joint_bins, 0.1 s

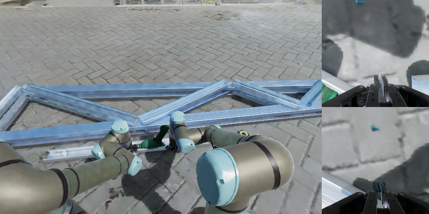R joints 102 -78 122 -134 -90 -21, 434 -77 56, 0 0 -100, -56 83 0, 9. L joints 55 -90 135 -136 -90 -69, 389 199 58, 1 0 -100, -57 82 0, 9. Camera -112 15 985, 71 -1 -71, -3 -100 -1

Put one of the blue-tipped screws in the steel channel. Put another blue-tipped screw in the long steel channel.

119 131 121 132 128 141 1 140 136 117 132 127 162 0
